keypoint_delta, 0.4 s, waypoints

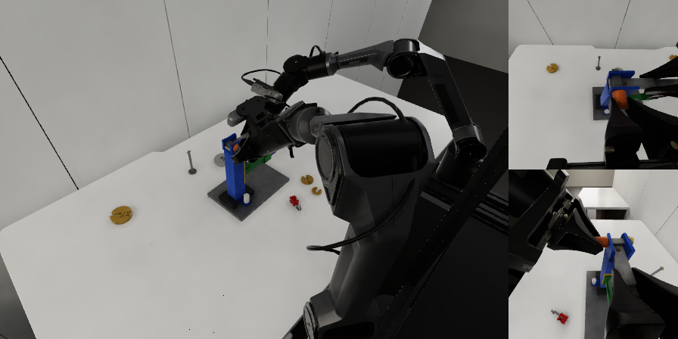R -14 487 632, -61 49 -62, -72 -2 69, 20. L -28 479 559, -52 71 47, 68 1 73, 19. Camera 686, 0 69 72, 100 0 0

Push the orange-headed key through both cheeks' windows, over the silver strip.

R501499501512500491490500511 L499500500510499511490499489
